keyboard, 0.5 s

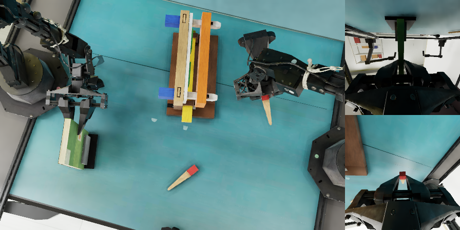R 251 882 268, 24 97 -6, 96 -23 17, 18. L -254 866 167, -6 26 -96, 100 1 -6, 15. Camera 979, 0 97 23, 100 0 0

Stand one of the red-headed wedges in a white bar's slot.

R> a19 r26 w46 i13 e2 j1 x18 L> x15
